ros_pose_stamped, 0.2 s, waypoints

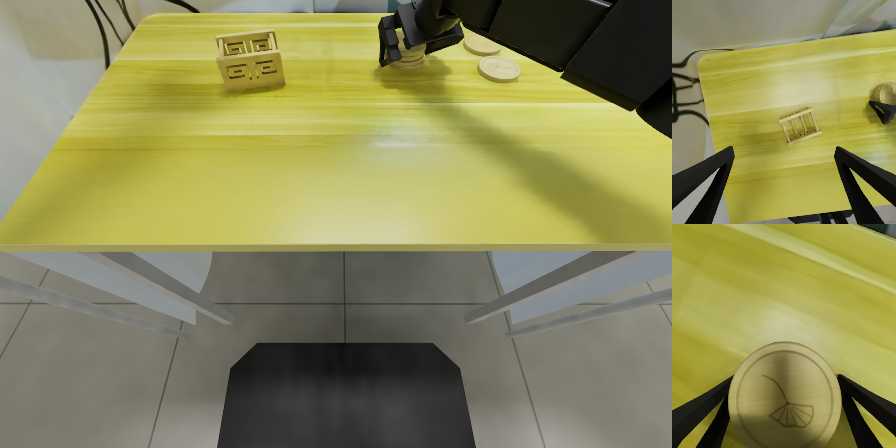R 767 -111 14, 46 21 -86, 41 -91 0, 96. L 741 221 272, 31 -5 -95, -13 -99 1, 99. Base. Camera 217 25 310, 49 0 -87, 0 -100 0
right_pose: {position: {x: 0.7667, y: -0.1106, z: 0.0137}, orientation: {x: -0.943, y: -0.203, z: -0.258, w: 0.054}}
right_gripper: {position: 0.0958}
left_pose: {position: {x: 0.7408, y: 0.2213, z: 0.2716}, orientation: {x: 0.985, y: -0.064, z: 0.160, w: 0.014}}
left_gripper: {position: 0.0992}
base: {forward: 0.0000, left: 0.0000, turn_left: 0.000}

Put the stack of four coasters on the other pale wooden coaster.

right_pose: {position: {x: 0.7661, y: -0.1095, z: 0.0100}, orientation: {x: -0.943, y: -0.205, z: -0.258, w: 0.055}}
right_gripper: {position: 0.0630}
left_pose: {position: {x: 0.7408, y: 0.2212, z: 0.2717}, orientation: {x: 0.985, y: -0.064, z: 0.160, w: 0.014}}
